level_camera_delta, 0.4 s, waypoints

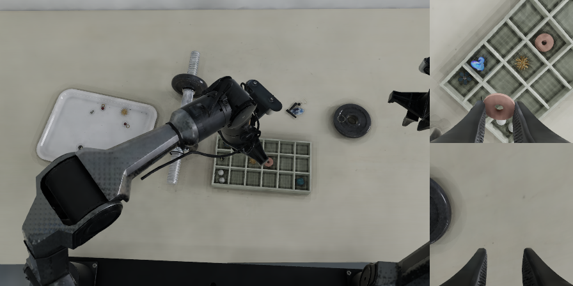R 433 749 336, 1 100 3, 93 0 -36, 26. L 44 729 286, 12 99 10, 62 0 -79, 20. Camera 855, -1 93 36, 100 1 0

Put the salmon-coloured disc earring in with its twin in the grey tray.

R500500500500500500499 L574562474500500499495
